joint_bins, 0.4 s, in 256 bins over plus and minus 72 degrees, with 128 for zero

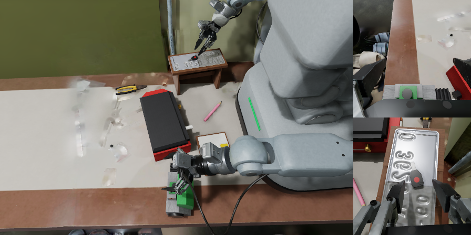R joints -125 60 62 117 21 -27 -29, 210 -403 216, 53 15 -83, 27 -96 0, 46. L joints 92 -76 -29 -115 -11 31 0, 418 219 230, 80 -10 -59, -12 -99 0, 101. Camera 379 439 911, -3 -54 -84, -100 8 -1

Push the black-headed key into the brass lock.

129 127 125 126 127 130 129 112 128 128 128 128 128 128 128 255
